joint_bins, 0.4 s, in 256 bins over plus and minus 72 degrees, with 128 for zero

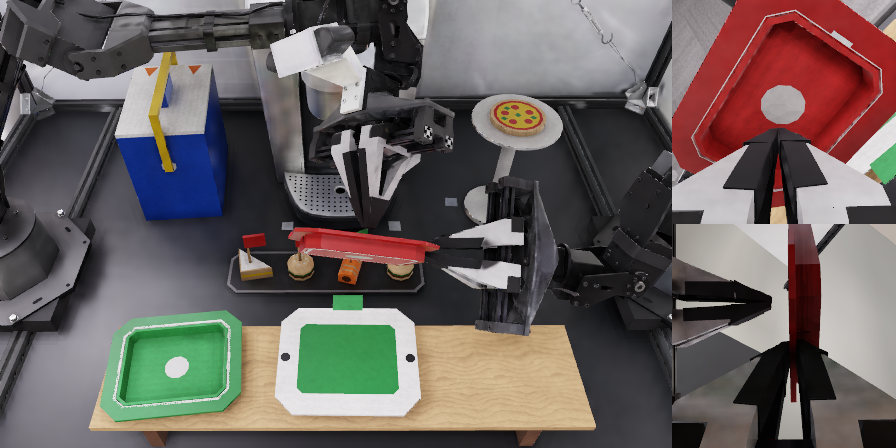R joints 38 1 56 -142 76 -55, -150 -88 253, -1 98 20, -82 11 -57, 3. L joints 4 34 -36 -56 101 137, -125 -31 275, -82 11 -56, 47 68 -56, 0. Camera -497 0 668, 68 1 -74, 0 -100 -1

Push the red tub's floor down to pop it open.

128 128 128 128 128 128 0 123 126 137 129 119 130 0
